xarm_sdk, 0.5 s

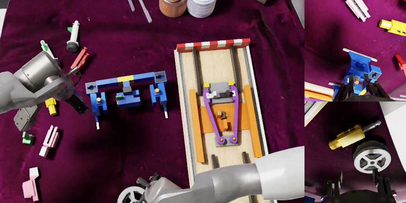R 228 34 76, 13 22 -97, -88 47 -1, 63. L 437 212 126, 8 -15 -99, 77 64 -3, 21. Camera 126 13 1113, 32 2 -95, 6 -100 0
right.set_servo_cartesian([228.5, 33.6, 76.3, -179.5, 14.7, -118.2])
right.set_gripper_position(742)
left.set_servo_cartesian([437.2, 212.4, 126.0, -178.0, 9.7, 129.9])
left.set_gripper_position(248)

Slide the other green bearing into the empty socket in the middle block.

right.set_servo_cartesian([227.9, 33.9, 76.3, -179.7, 14.7, -118.2])
right.set_gripper_position(747)
left.set_servo_cartesian([408.0, 280.4, 116.6, -177.7, 5.7, 149.9])
left.set_gripper_position(251)
